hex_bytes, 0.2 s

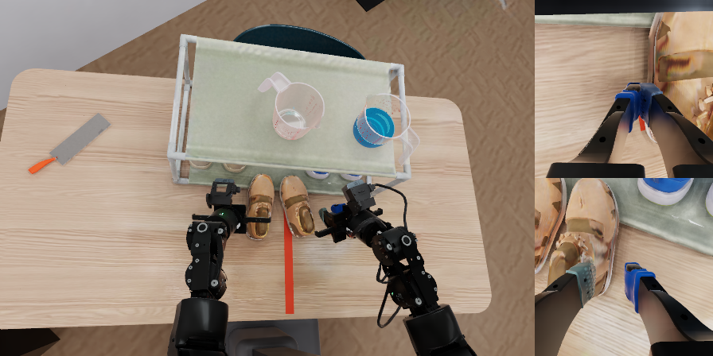R 268 772 150, -35 82 45, 92 20 34, 25. L 75 829 158, 34 84 42, 94 -34 -7, 0. Camera 864, 16 95 27, 99 -17 0

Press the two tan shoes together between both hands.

78583B9397F484F888F5F7E67E88387ED7FB7E6FFF
